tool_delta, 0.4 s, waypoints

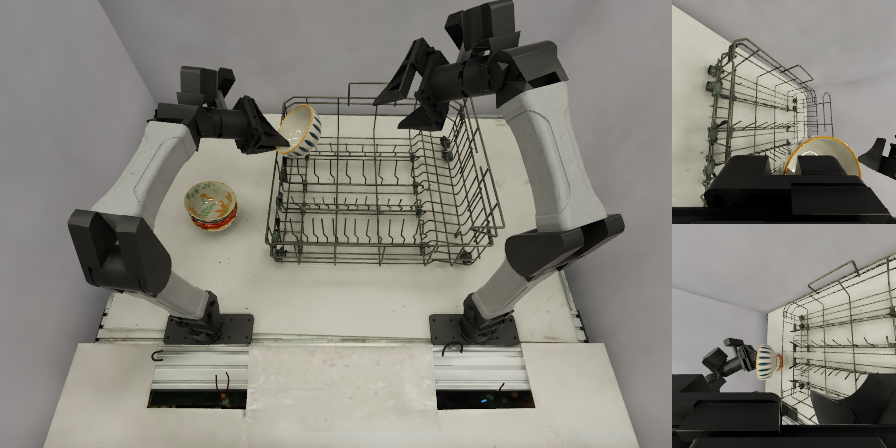R 104 481 499, -65 60 46, 68 74 0, 74. L -112 600 528, 72 53 44, 59 -80 0, 5. Camera 858, 0 87 49, 100 0 0

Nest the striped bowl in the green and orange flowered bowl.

R494510501496497501499 L500453460528495510495
